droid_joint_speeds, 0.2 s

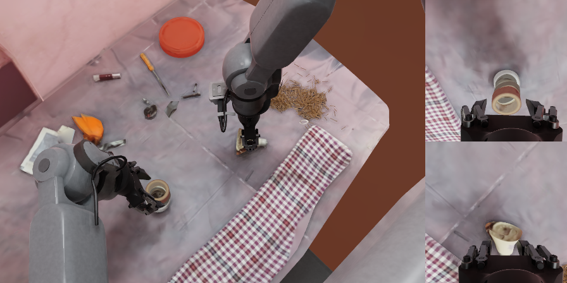R joints 39 74 -135 90 120 -25 1, 401 -221 20, -5 -6 -100, 75 -66 0, 45. L joints 28 -65 15 -78 -154 -14 -82, 443 36 68, -10 -39 -92, 97 -26 0, 72. Camera 116 171 968, 33 -31 -89, -69 -73 0

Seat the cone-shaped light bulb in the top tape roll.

[0.02, -0.01, 0.01, 0.02, -0.01, 0.00, -0.01, 1.00, -0.02, 0.00, -0.01, 0.00, 0.00, 0.00, -0.01, 0.19]
